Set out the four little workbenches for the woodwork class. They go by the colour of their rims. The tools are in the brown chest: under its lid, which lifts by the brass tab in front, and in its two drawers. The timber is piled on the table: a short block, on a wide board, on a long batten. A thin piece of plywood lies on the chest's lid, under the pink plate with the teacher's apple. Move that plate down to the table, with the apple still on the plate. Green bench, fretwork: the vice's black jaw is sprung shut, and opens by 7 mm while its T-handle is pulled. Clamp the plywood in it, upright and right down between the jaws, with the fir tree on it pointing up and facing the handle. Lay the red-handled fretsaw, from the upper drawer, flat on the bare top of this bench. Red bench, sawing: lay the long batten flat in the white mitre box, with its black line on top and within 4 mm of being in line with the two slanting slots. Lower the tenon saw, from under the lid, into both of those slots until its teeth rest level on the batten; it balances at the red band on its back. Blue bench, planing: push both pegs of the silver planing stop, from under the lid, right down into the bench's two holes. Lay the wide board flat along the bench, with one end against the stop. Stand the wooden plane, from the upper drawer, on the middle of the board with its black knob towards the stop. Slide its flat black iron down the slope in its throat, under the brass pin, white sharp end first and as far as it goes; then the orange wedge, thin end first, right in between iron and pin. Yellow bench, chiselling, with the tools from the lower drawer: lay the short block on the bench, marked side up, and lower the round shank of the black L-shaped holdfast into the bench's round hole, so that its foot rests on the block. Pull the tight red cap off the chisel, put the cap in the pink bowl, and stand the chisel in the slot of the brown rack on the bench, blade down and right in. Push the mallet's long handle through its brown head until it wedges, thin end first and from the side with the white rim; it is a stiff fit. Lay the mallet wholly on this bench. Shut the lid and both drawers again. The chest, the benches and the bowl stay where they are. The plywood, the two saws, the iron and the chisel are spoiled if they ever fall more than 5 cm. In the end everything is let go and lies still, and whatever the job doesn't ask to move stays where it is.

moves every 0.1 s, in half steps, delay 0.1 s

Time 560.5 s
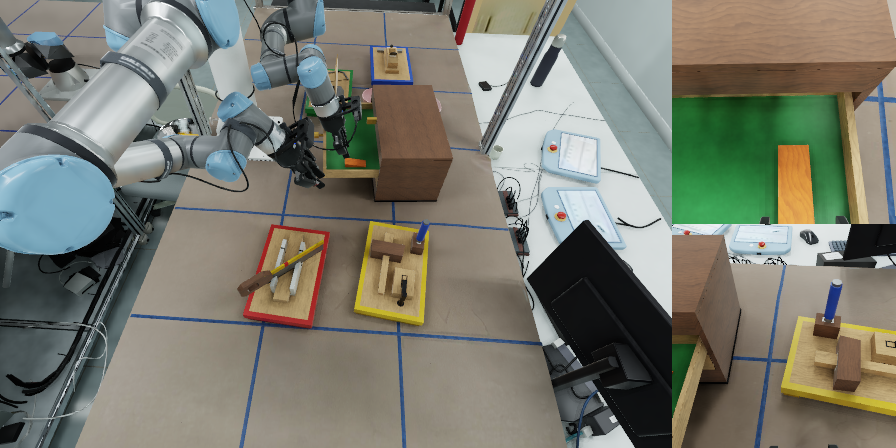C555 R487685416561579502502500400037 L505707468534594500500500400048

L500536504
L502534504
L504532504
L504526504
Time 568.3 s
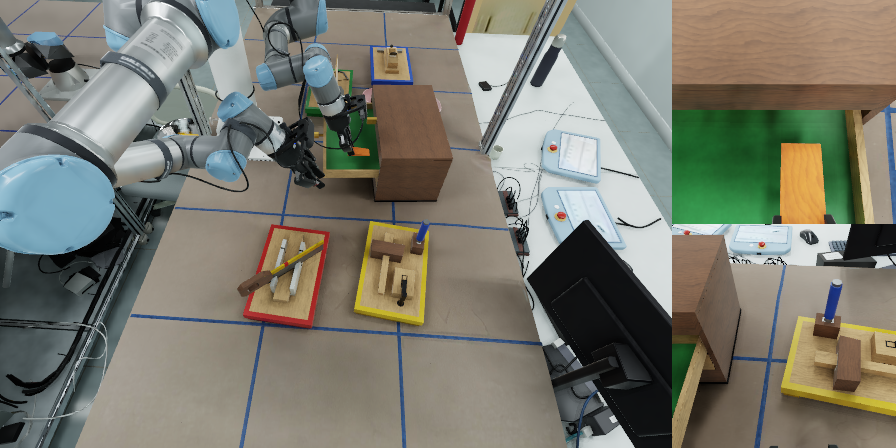C555 R487685416561579502502500400037 L509705471534594501502500400031

L526368653500500506490
L520350683500498508490
L511342708500498508490
L505378668502498506490
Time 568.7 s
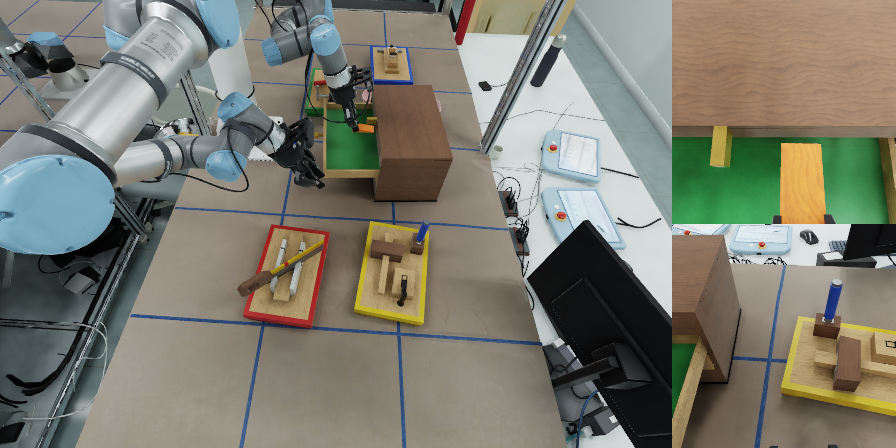C555 R487685416561579502502500400037 L512690487532595501502500400031

L495382674500500506490
L485390677
L479394679500500506490
L477404667
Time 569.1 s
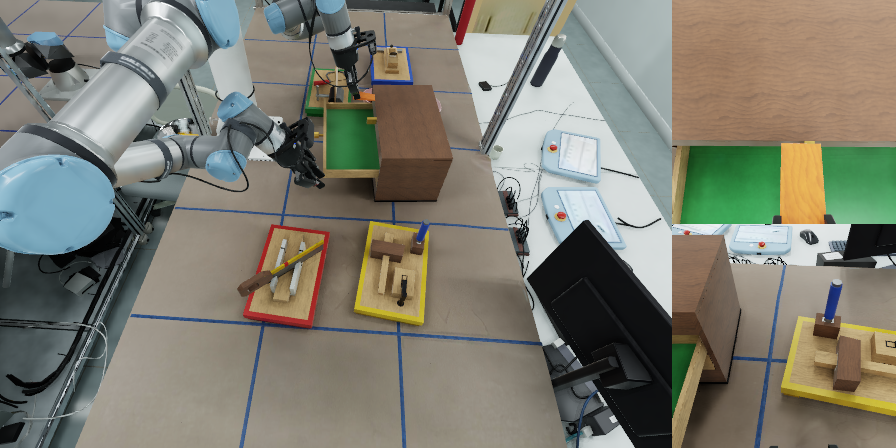C555 R487685416561579502502500400037 L512674508529596501503500400031

L479426635
L485452593
L489474557
L494488530
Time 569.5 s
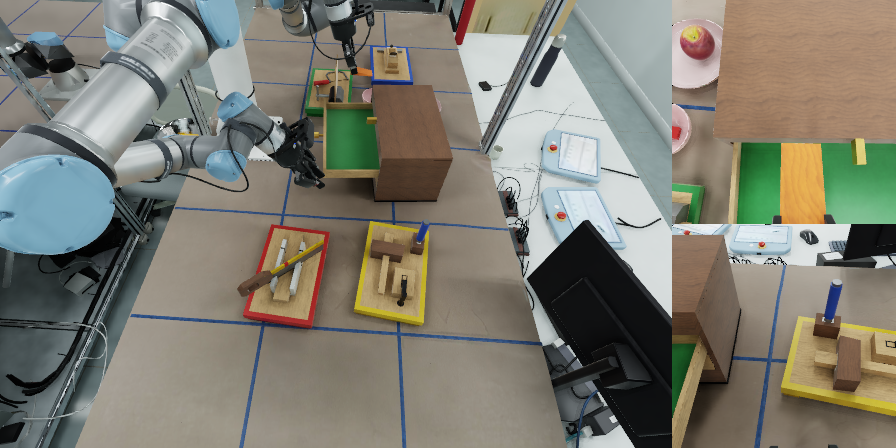C555 R487685416561579502502500400037 L510665524528596501503500400031

L497496516
L499500510
L498500506
L500502504
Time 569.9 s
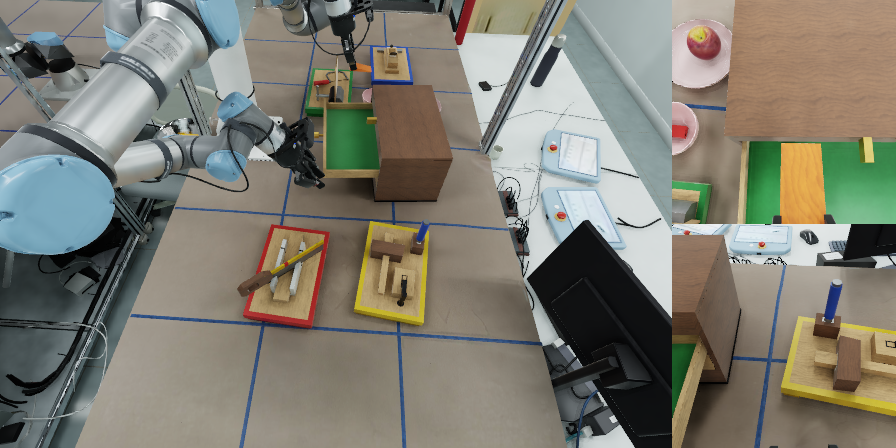C555 R487685416561579502502500400037 L510663527528596501503500400031

hold
hold
L506506504498496502490
L523520511496488504490
L547542526490476507490
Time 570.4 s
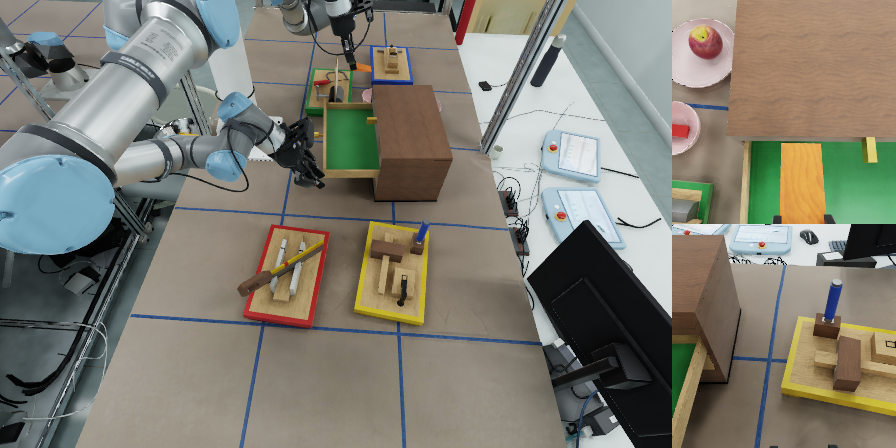C555 R487685416561579502502500400037 L510664528527596501503500400031

L579570546487462511490
L614596574481446517490
L646616606475432521490
L672628645469418526490
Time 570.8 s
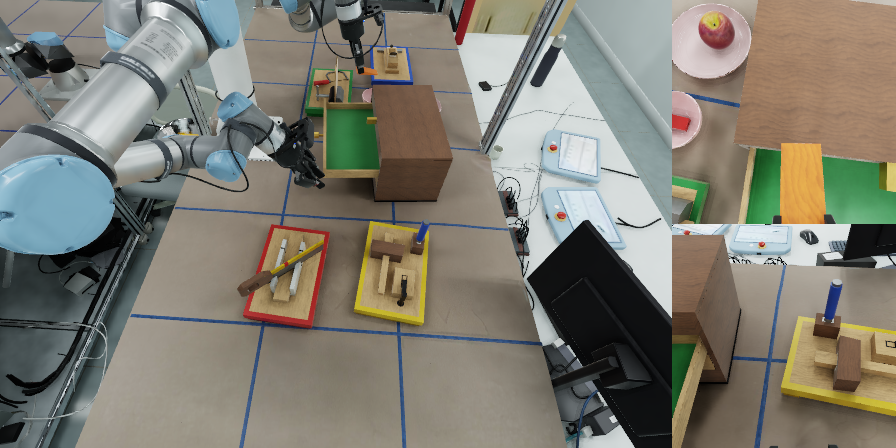C555 R487685416561579502502500400037 L518671533523597500517496402031

L641600623475434521490
L651600658473426523490
L659594696469420528490
L627574664475434521490
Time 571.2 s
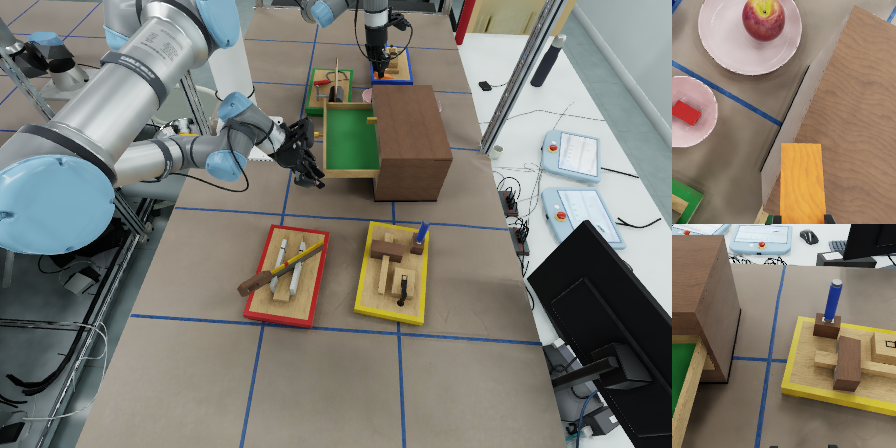C555 R487685416561579502502500400037 L536685549514599494547488413031

L635570707471426526490
L631562747468420530490
L603546707473436523490
L597538745469428528490
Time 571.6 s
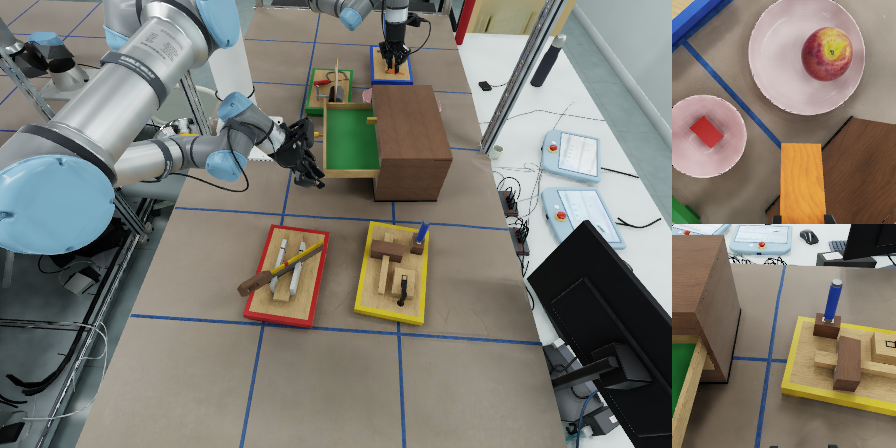C555 R487685416561579502502500400037 L553694573507599486573485433031

L581528774466426530490
L560518723473440523490
L545510748471436528490
L524502757469438528490
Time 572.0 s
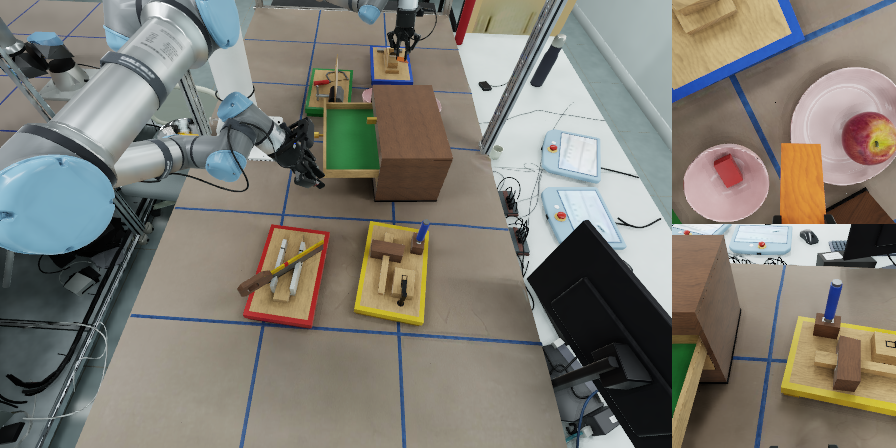C555 R487685416561579502502500400037 L563697602502597474590487459031

L513500704475452521490
L499494708475452523490
L486492695477456521490
L479490679479460521490
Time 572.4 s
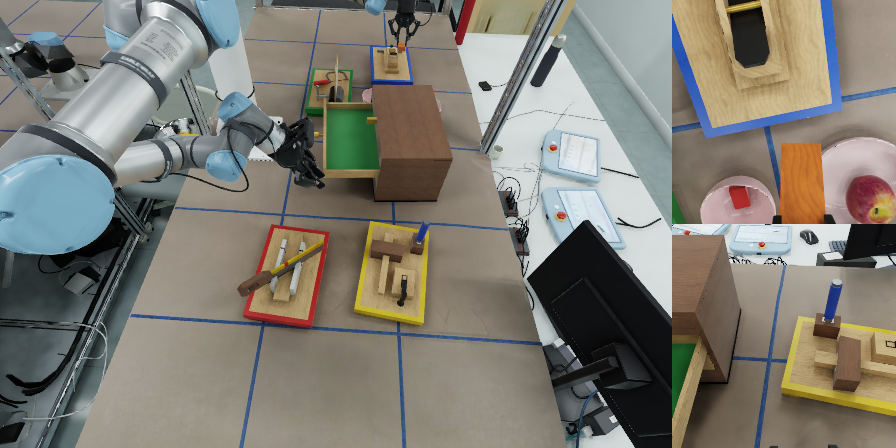C555 R487685416561579502502500400037 L566697629499593464598494481031

L480490643483468517490
L483492597489478511490
L489496559492488506490
L494498530496494502490
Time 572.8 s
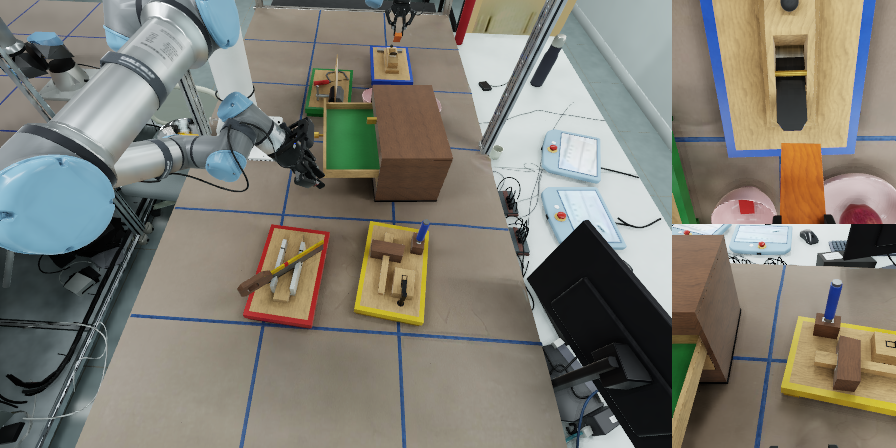C555 R487685416561579502502500400037 L563696647498590457600500495031

L499500514
L500500506
hold
hold
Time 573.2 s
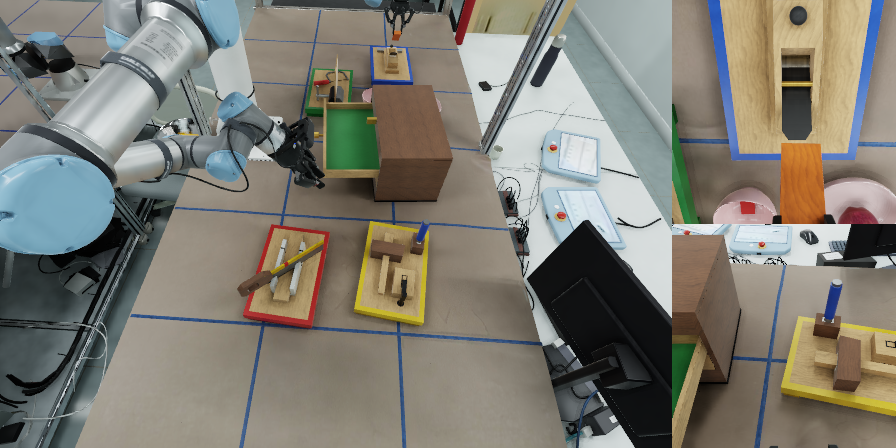C555 R487685416561579502502500400037 L563696650498590456600500497031

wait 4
L500512500500500498490
L500522500500500494490
L500534500500500492490
L496544498499500490490
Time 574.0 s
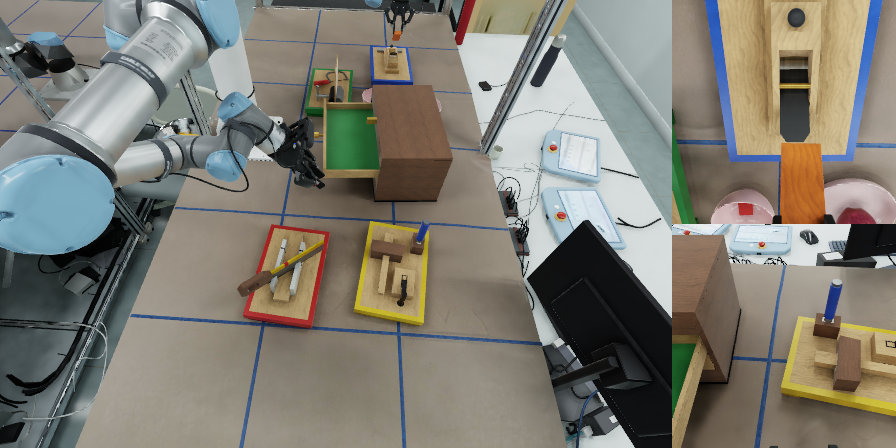C555 R487685416561579502502500400037 L563697650499589455600499497031

L496542500499500490490
L496544500499500490490
L496546500499500488490
L496542500499500490490
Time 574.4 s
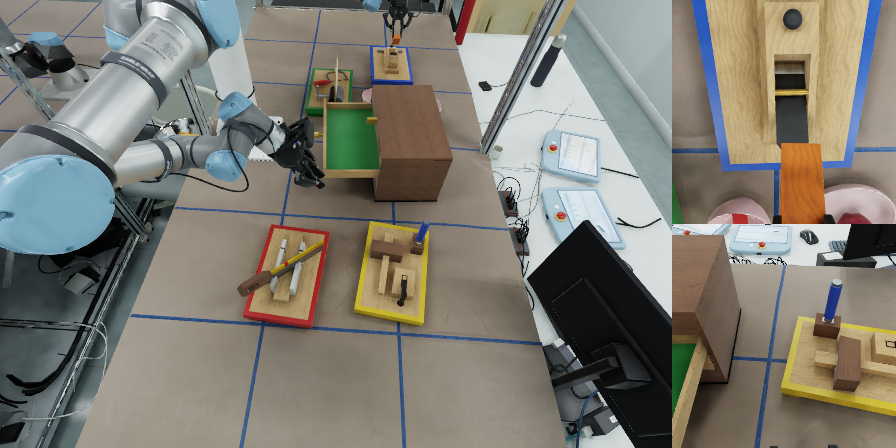C555 R487685416561579502502500400037 L563702650503589455600495497031

L496542500499498490490
L496540500499498490490
L496540500499498490490
L496532500500500492490
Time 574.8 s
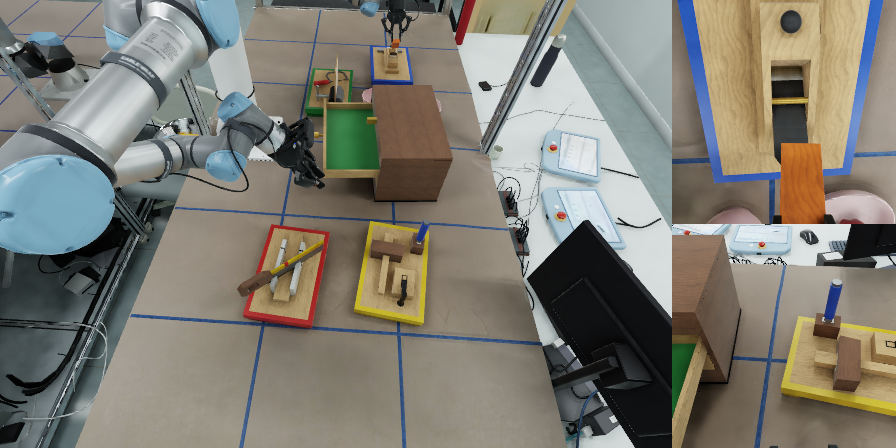C555 R487685416561579502502500400037 L563706650507589455600490498031

L496530500500500494490
L496528500500500494490
L496528502
L496524502
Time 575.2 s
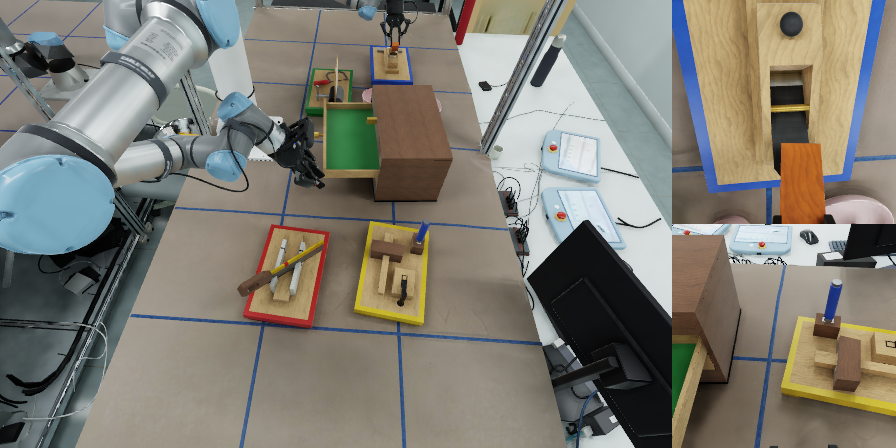C555 R487685416561579502502500400037 L563710650510589455599487498031

L496522504
L498520506
L498514506
L498514508
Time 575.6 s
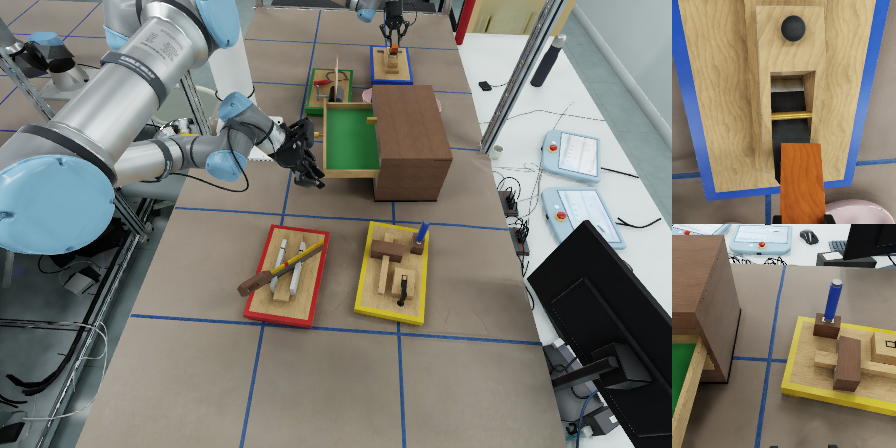C555 R487685416561579502502500400037 L563712651512588455599486498031

L496512508
L496510506
L494508504
L494508502
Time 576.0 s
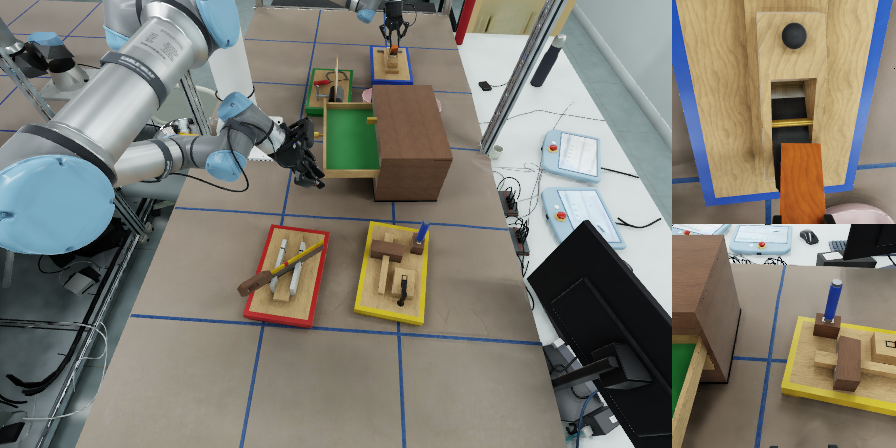C555 R487685416561579502502500400037 L563713652512588455599486498031

L492506502
L490504501
L490504501
L488502499
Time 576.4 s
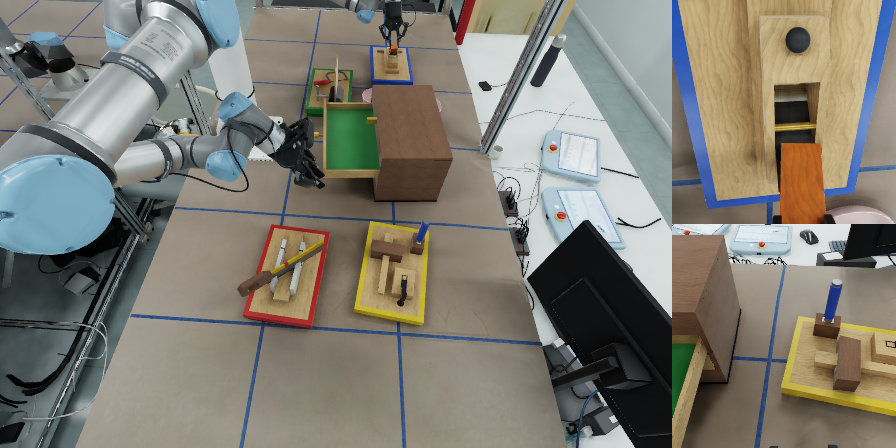C555 R487685416561579502502500400037 L562714652512588455599486498031

L492502498500500502490
L496502498500500508490
L500504498501500510490
L502504498501502514490
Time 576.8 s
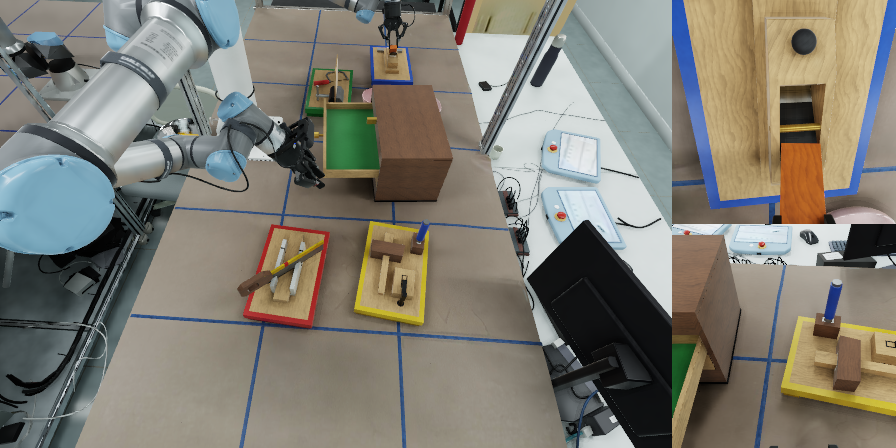C555 R487685416561579502502500400037 L561714652511589455599487498031

L506502498501502514490
L504502500501502512490
L506500500501500512490
L506500500501500512490
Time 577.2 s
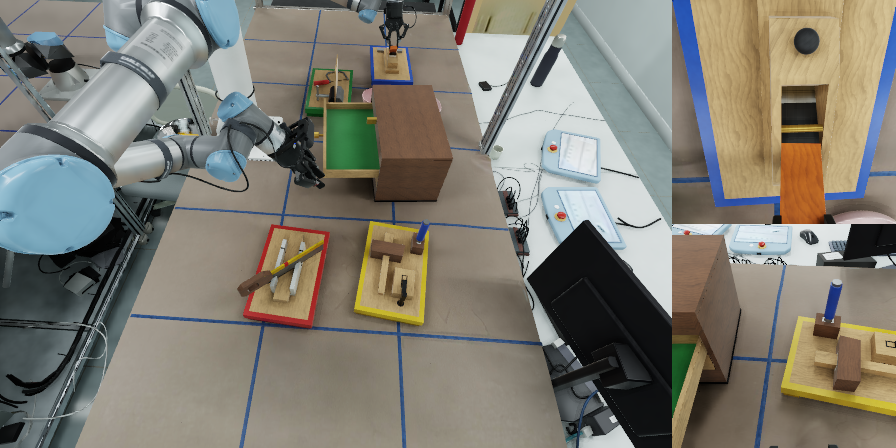C555 R487685416561579502502500400037 L562714652505589455600493498031

L506500500501500514490
L504500500501500510490
L504502500501500510490
L504502502500500508490
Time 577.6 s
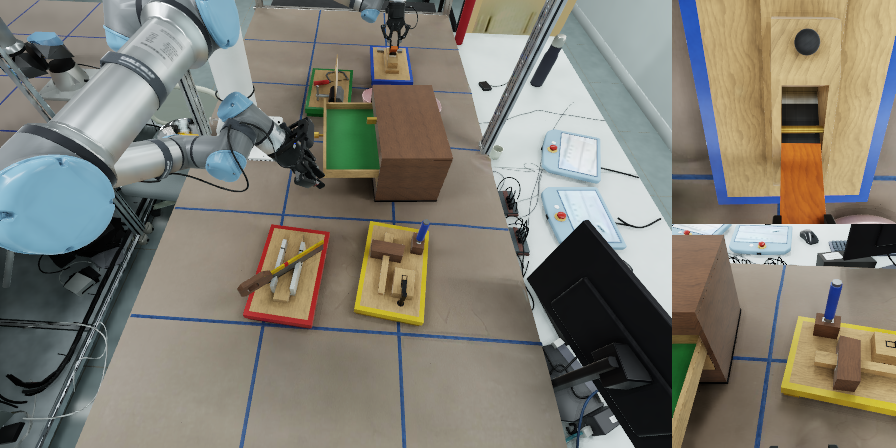C555 R487685416561579502502500400037 L562715652501590455600498498031

L504502502500500506490
L504502502
L504504502
hold
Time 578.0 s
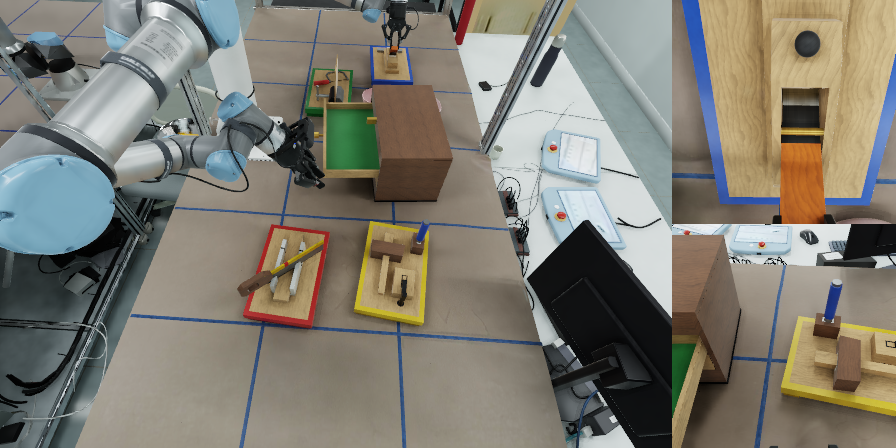C555 R487685416561579502502500400037 L563715653499590456600501498031

hold
hold
hold
hold
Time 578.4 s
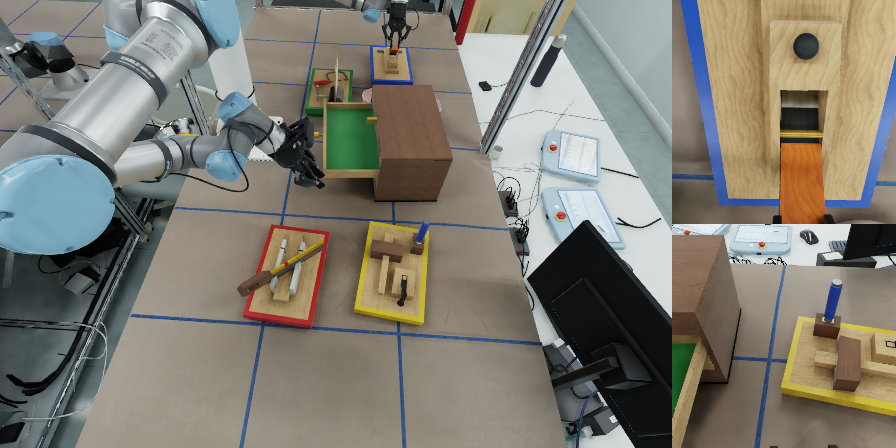C555 R487685416561579502502500400037 L563715653498590456600501498031

L500504504
L501508510
L501512514
L501512512
L501512514
L501512512
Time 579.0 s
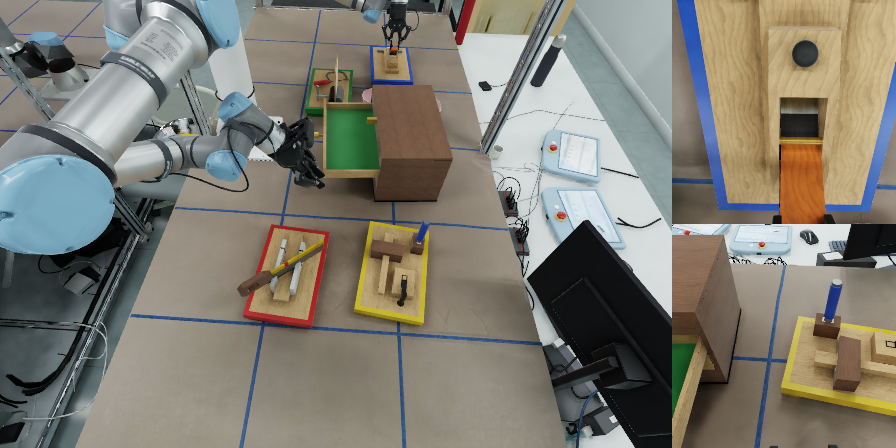C555 R487685416561579502502500400037 L563717654498590456600501498031

L501514512
L501514512
L501512512
L499510510
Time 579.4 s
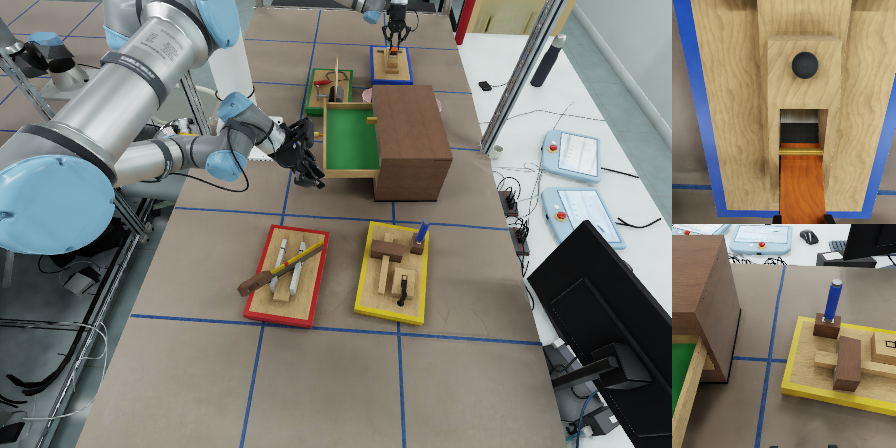C555 R487685416561579502502500400037 L563718655498590456600501498031

L499510510
L498510508
L498510508
L498510508
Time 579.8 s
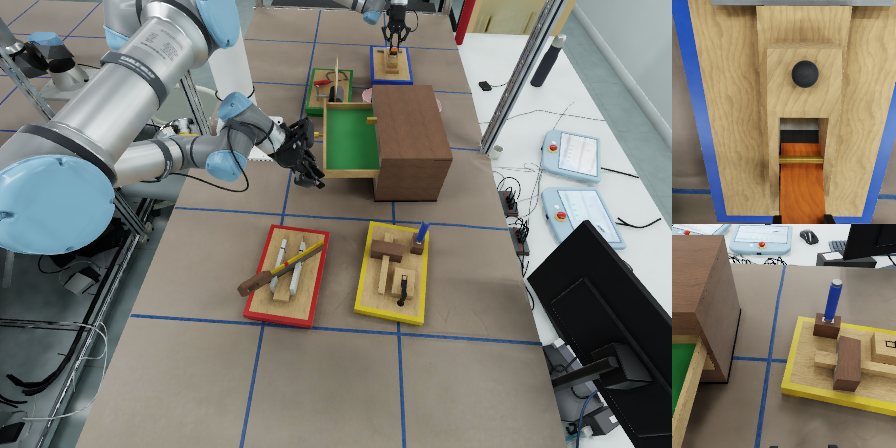C555 R487685416561579502502500400037 L563719656498590455600501498031

L498508506
L500508506
L500506506
L500508506
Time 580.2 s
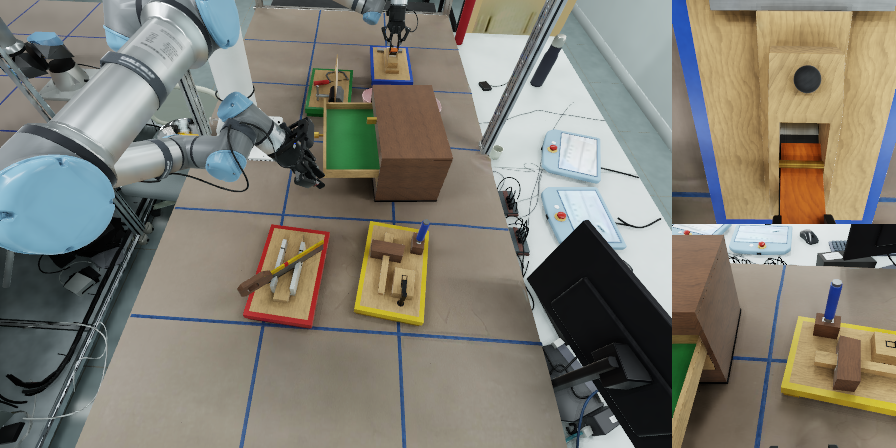C555 R487685416561579502502500400037 L563720657498589455600501498031

L498508506
L498508506
L498508506
L498508506
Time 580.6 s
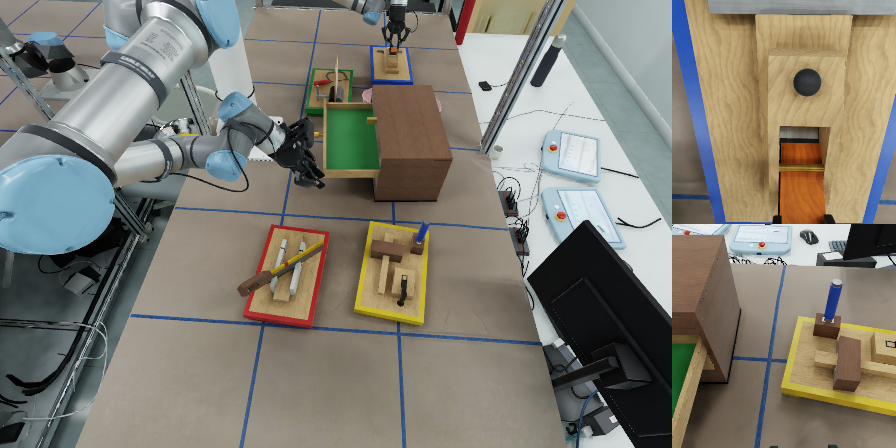C555 R487685416561579502502500400037 L563720658498589455600501498031

L498508506
L498508506
L498508506
L500506504
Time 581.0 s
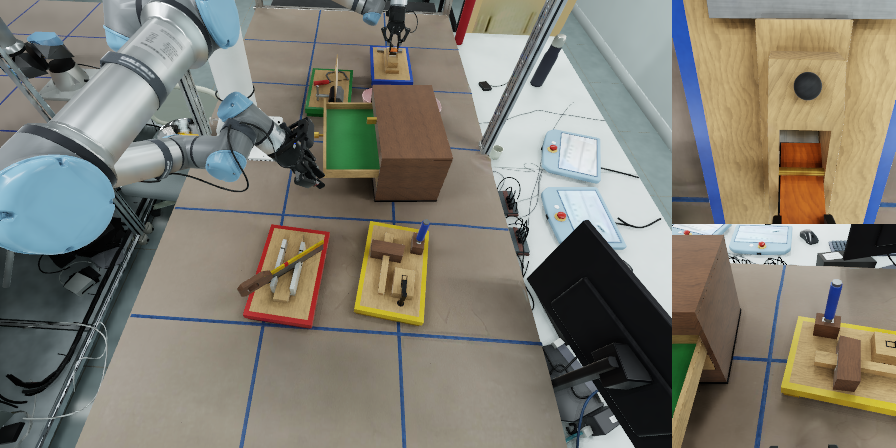C555 R487685416561579502502500400037 L563721658498589455600501498031

L500506504
L500506504
L498504502
L498504502
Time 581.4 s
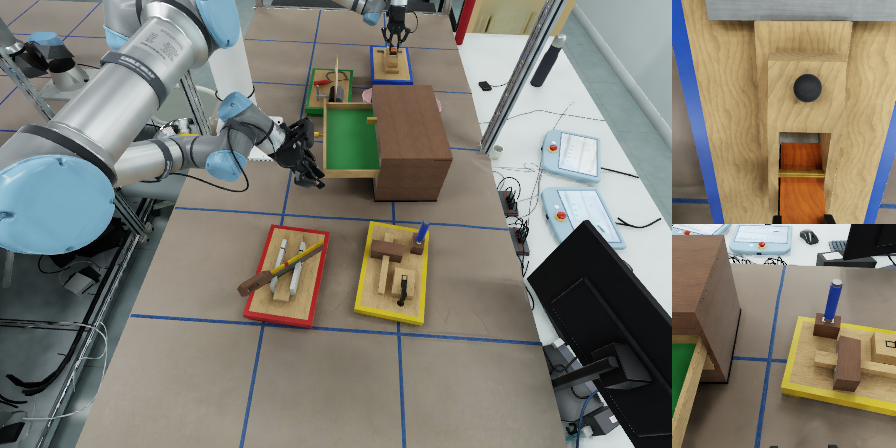C555 R487685416561579502502500400037 L563721659498589455600501497031

L498504502
L498504502
L498504502
L498502502
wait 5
L500500500
hold
hold
L502500500500500500517
L500500500500500500517
L500500500500500500517
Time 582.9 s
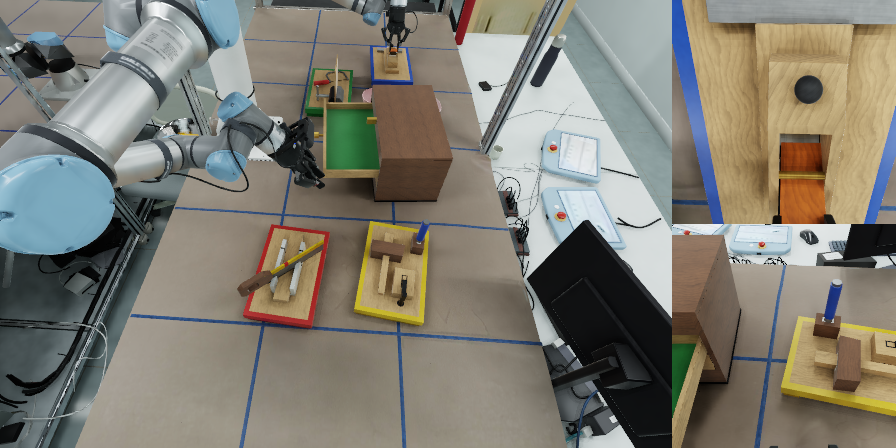C555 R487685416561579502502500400037 L563722659498590456600501498031

L500500500500500500517
L500498500500500500513
hold
hold
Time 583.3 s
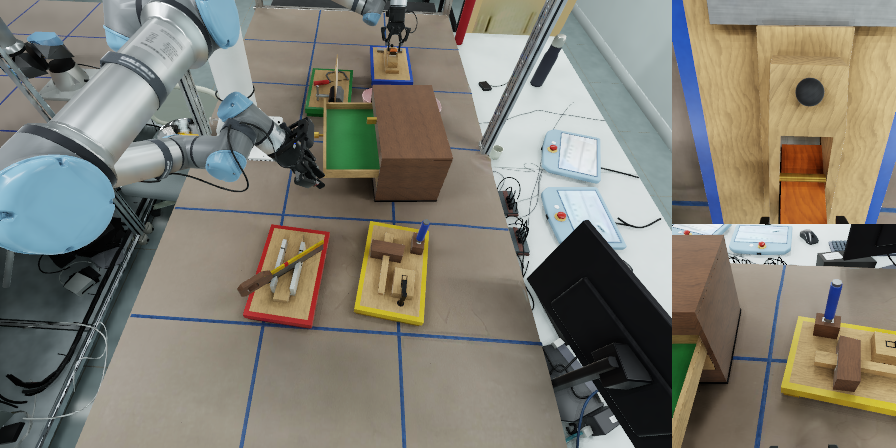C555 R487685416561579502502500400037 L563722659498590456600501498048

hold
L502498498
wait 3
L502490504
L502482508
L503472514
L501464518
L499470518
L499468518
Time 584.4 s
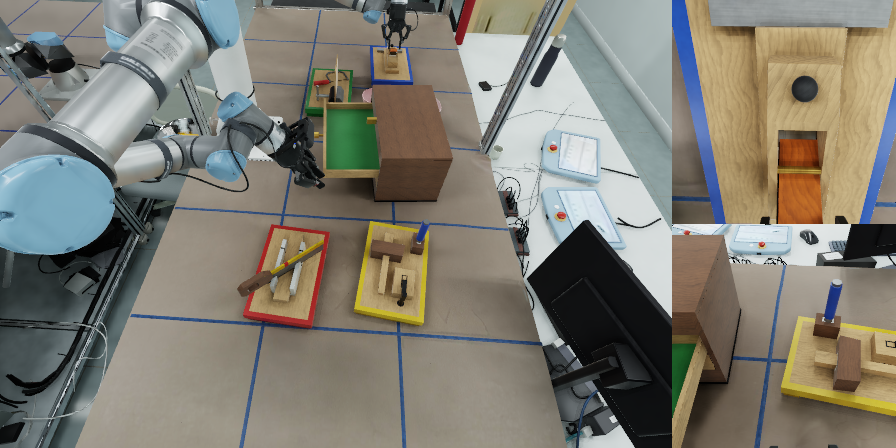C555 R487685416561579502502500400037 L564719660498590456600501498048

L499466520
L499472518
L499468518
L499466520
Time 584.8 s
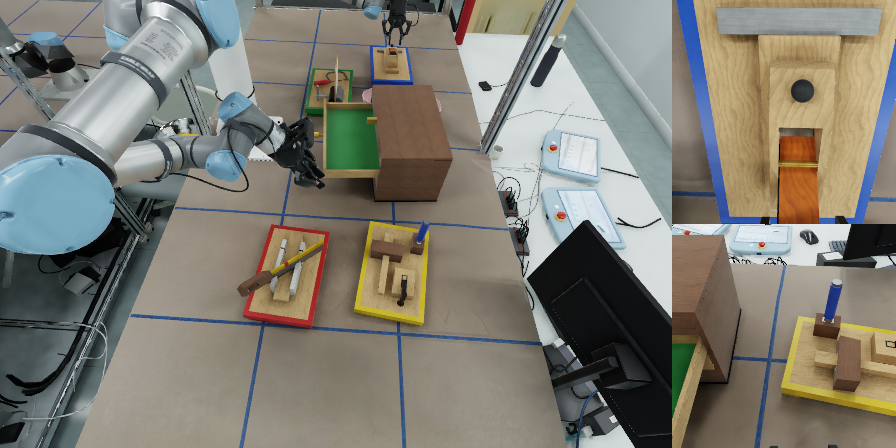C555 R487685416561579502502500400037 L564715662498590456600501498048

L499472518
L499468518
L499466520
L499472518
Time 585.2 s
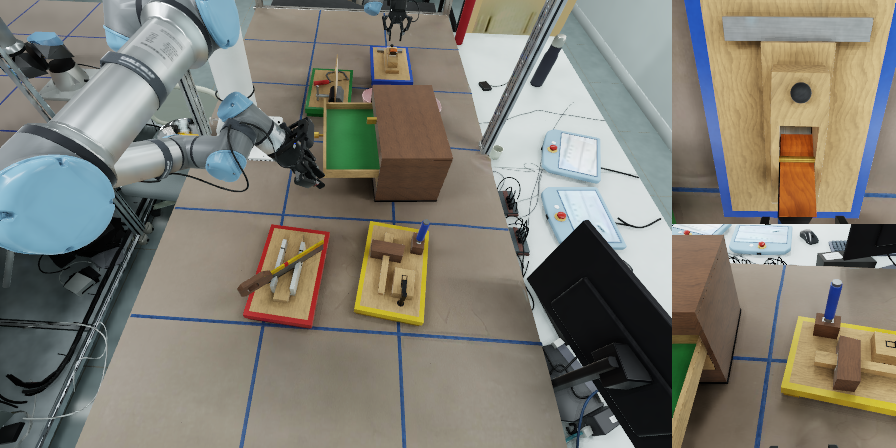C555 R487685416561579502502500400037 L564711664498590456600501498048

L499472518
L499472518
L499478514
L499484510
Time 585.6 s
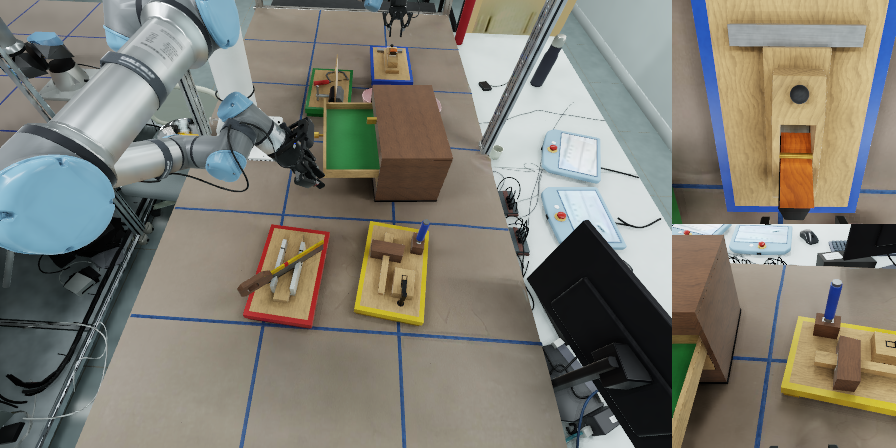C555 R487685416561579502502500400037 L564707666498590456600501498048

L498492508500500500540
L498496504500500500540
L498498504500500500540
L500500502500500500540
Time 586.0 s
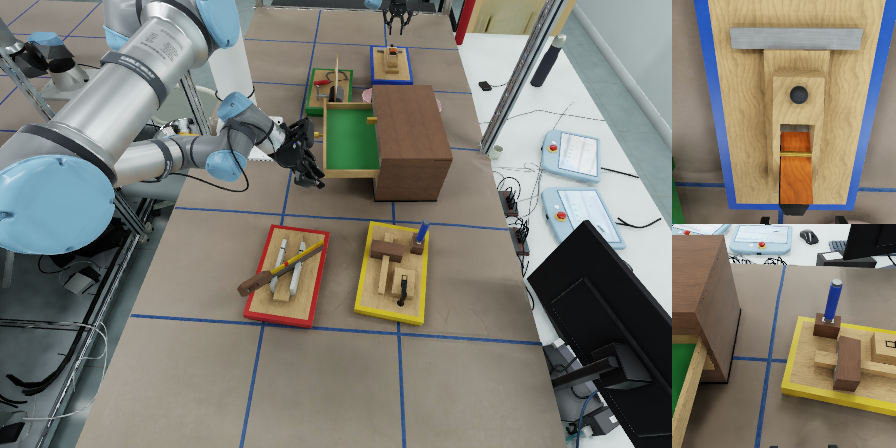C555 R487685416561579502502500400037 L564706667498590456600501498054

L500500502500500500526
L500502500500500500510
hold
hold
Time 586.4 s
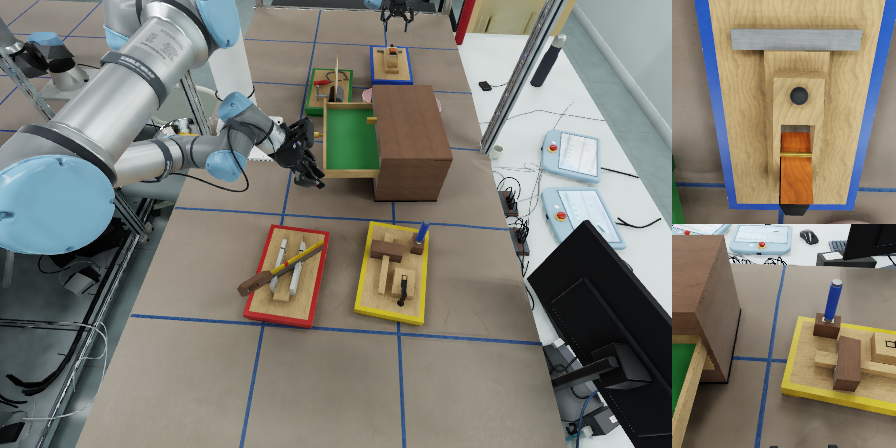C555 R487685416561579502502500400037 L564706667498590456600501498087

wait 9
R500508508
R504526534
R506550574
R502576622500502502500
R495592669
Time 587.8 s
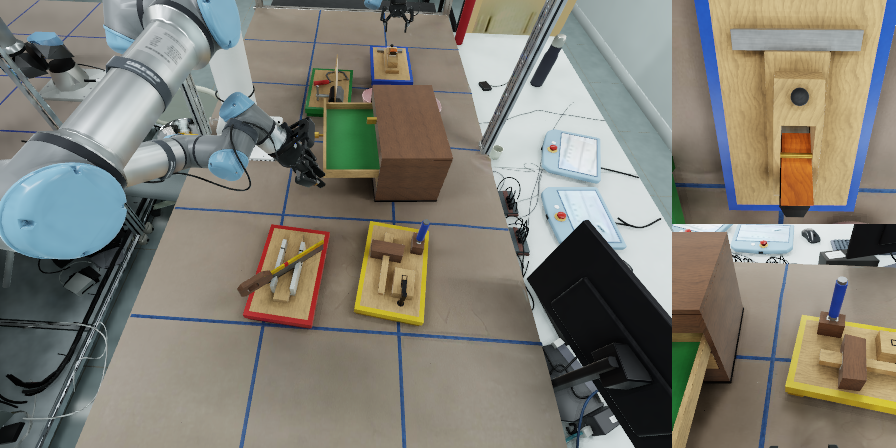C555 R487687420561579502502500400037 L564706667498590456600501498087

R481598703502502502500
R466592724
R454578727
R449558705504500502500
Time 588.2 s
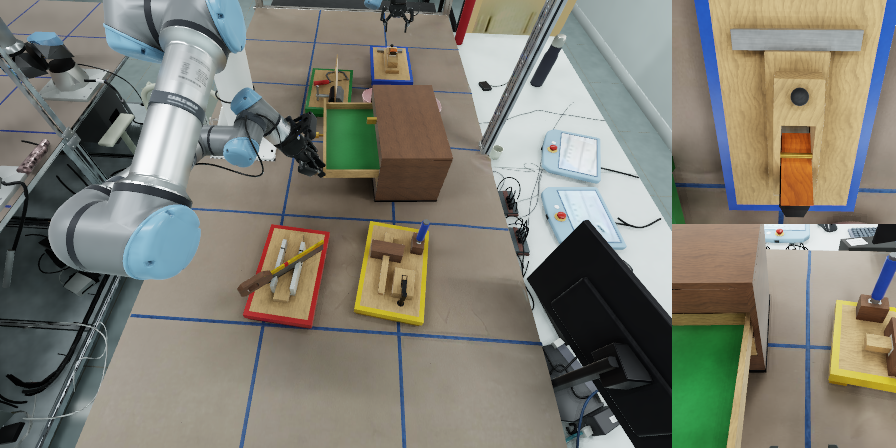C555 R486699442561579501501501400037 L564706667498590456600501498087

R455538663
R466522608
R477512565
R488506533
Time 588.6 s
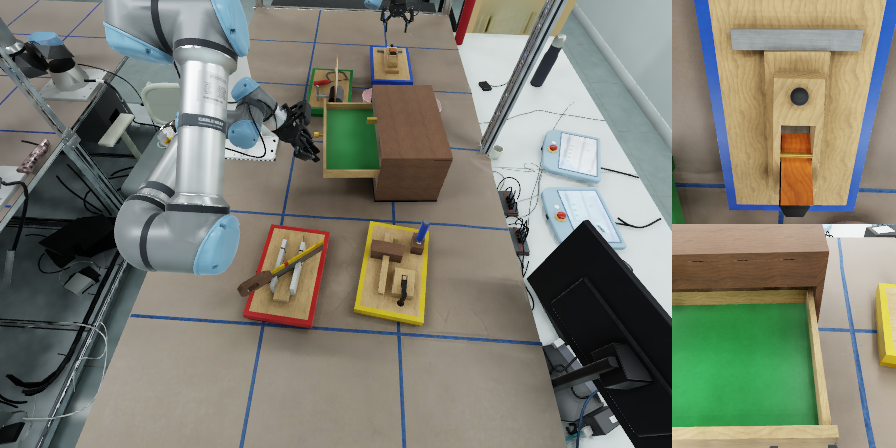C555 R481704463560580502501502400037 L564706667498590456600501498087

R493504516
R496502508
R498502504
hold
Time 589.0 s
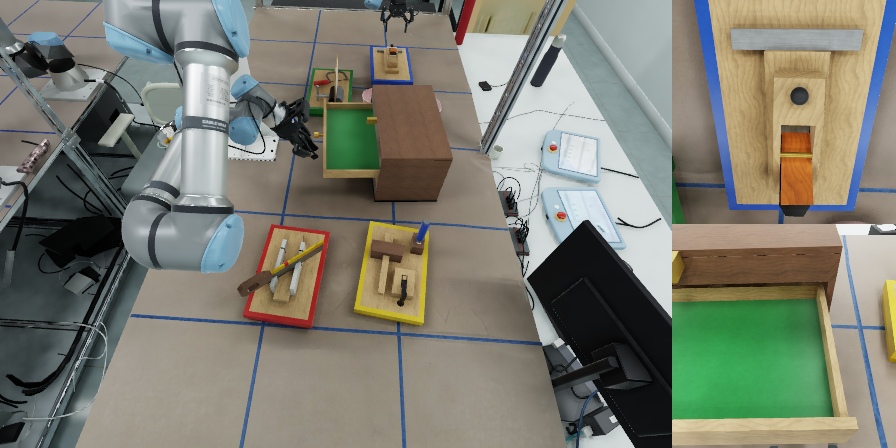C555 R480705466560580503501502400037 L564706667498590456600501498087

hold
R501518518
R499554564498498498500
R500584614496498496500
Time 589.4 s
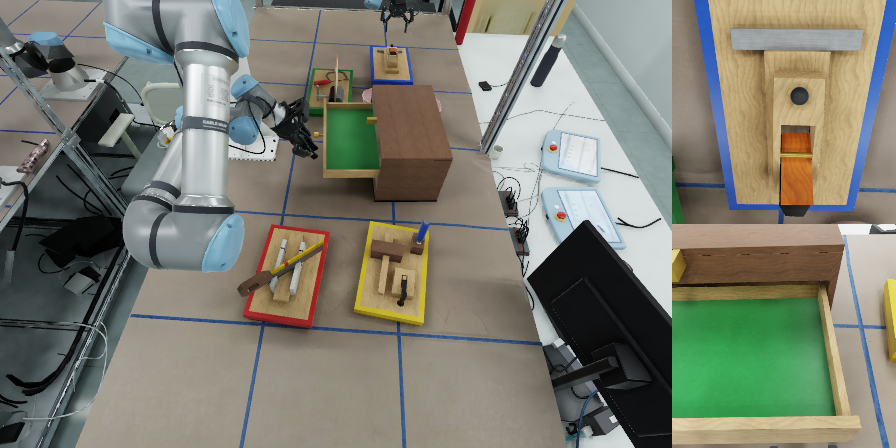C555 R479706467560580503501502400037 L564706667498590456600501498087

R499588630496498496500
R498570606
R498544572
R498524540
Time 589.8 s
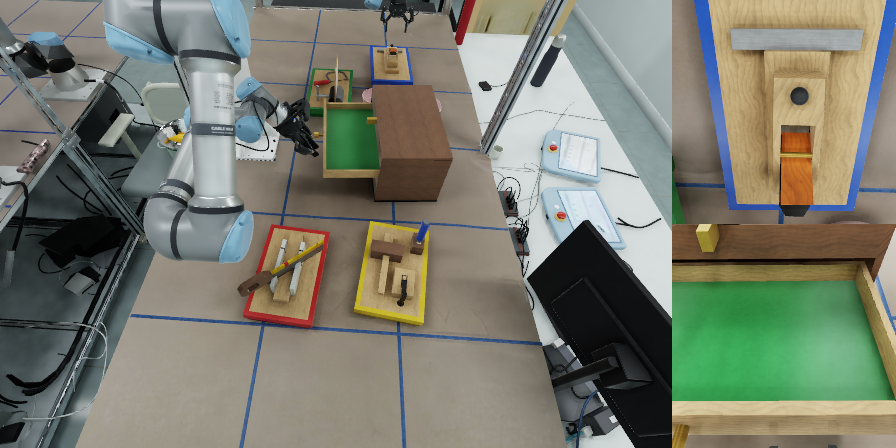C555 R479715480561579502502501400037 L564706667498590456600501498087

R499510520
R500504508
hold
hold
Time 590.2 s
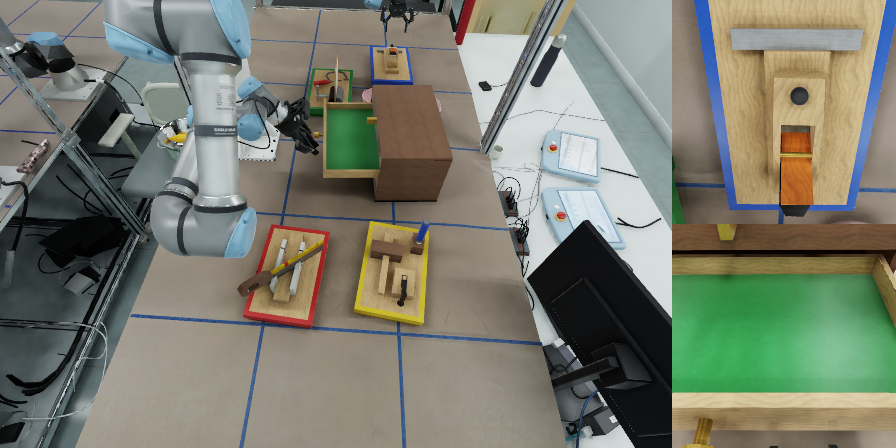C555 R479717484562579502502500400037 L564706667498590456600501498087

R502498496
R502498496
R502498496
R502498496
hold
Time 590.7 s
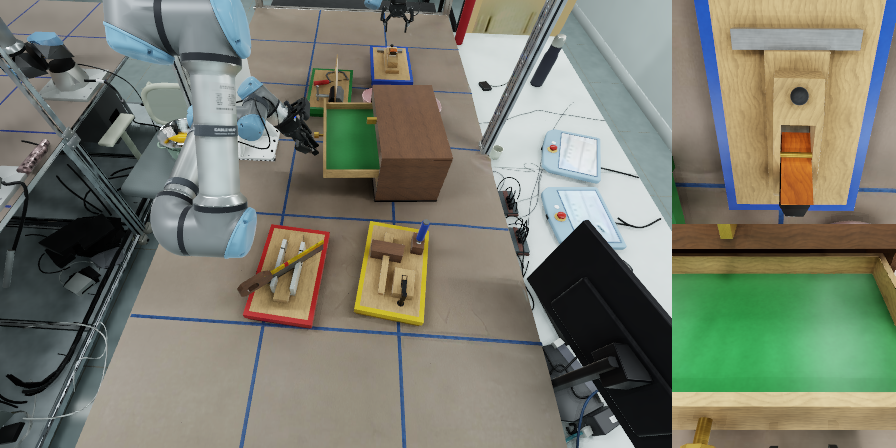C555 R479717484562579502502500400037 L564706667498590456600501498087

hold
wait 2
R510500501
R522500503
R522500503
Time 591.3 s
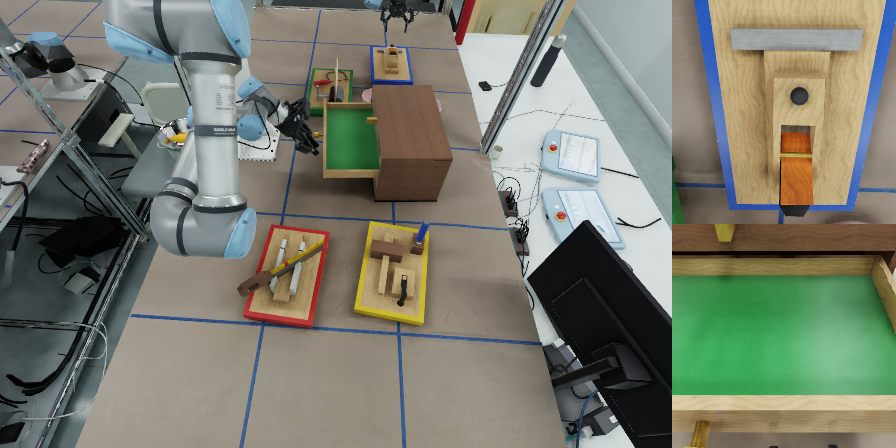C555 R480717483562579502502501400037 L564706667498590456600501498087

R530502502
R536502502
R534504502
R538504502
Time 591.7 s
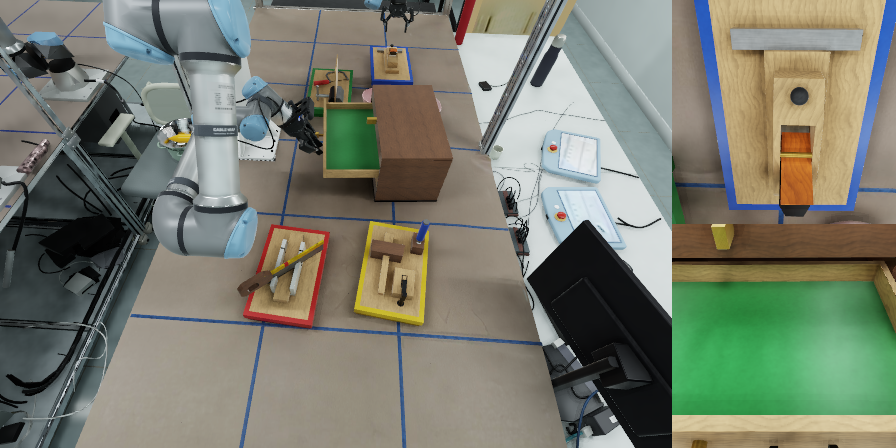C555 R483717483562579502502501400037 L564706667498590456600501498087

R540502502
R536502502
R538502502
R542502502
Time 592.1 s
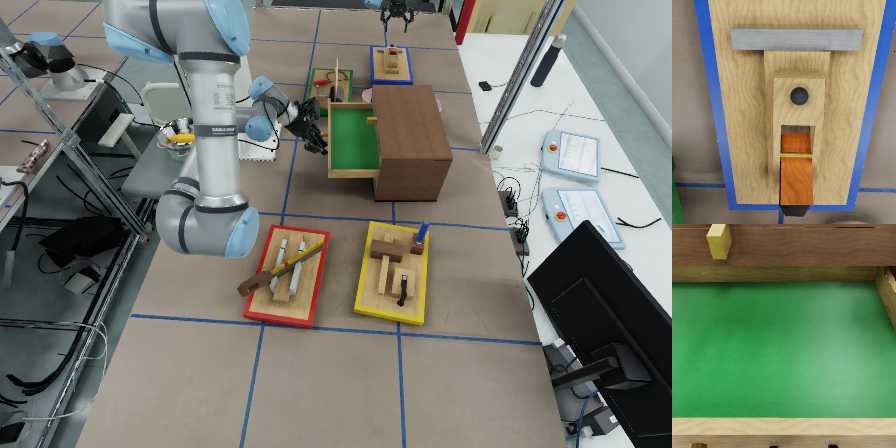C555 R488717484562579502502501400037 L564706667498590456600501498087

R538502502
R540502502
R542502502
R536502502
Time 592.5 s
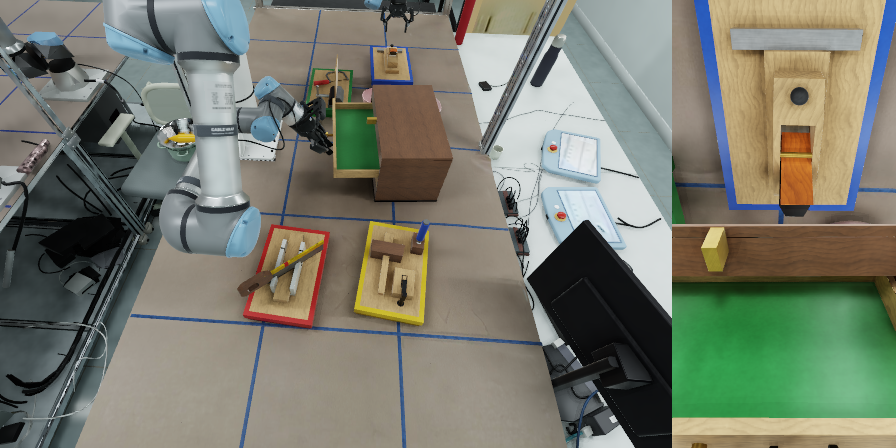C555 R492717484562579502502501400037 L564706667498590456600501498087

R540502502
R542502502
R538502502
R540502502
